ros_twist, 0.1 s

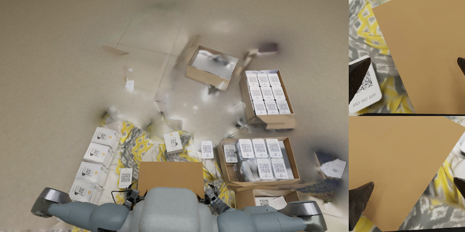R 216 -182 221, 58 43 -70, 65 -75 8, 99. L 212 230 224, 74 -21 -63, -37 -92 -13, 101. Camera 27 -15 1568, 48 3 -88, 5 -100 -1

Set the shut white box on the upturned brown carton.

right_twist: {linear: {x: 0.230, y: 0.060, z: -0.010}, angular: {x: 0.35, y: 0.27, z: -0.26}}
right_gripper: {position: 0.095}
left_twist: {linear: {x: 0.273, y: -0.081, z: -0.003}, angular: {x: -0.44, y: -0.08, z: 0.82}}
left_gripper: {position: 0.095}
